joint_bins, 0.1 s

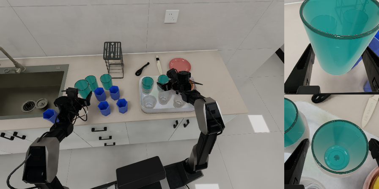R joints -3 111 -72 -9 18 -11, 503 -315 110, 84 29 -46, 32 -95 0, 87. L joints -14 112 -72 -27 -10 4, 513 169 156, 87 -42 -26, -44 -90 0, 67. Camera -3 -3 869, 49 -16 -85, -28 -96 2

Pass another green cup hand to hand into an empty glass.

128 126 123 135 128 128 214 123 128 127 129 128 128 64
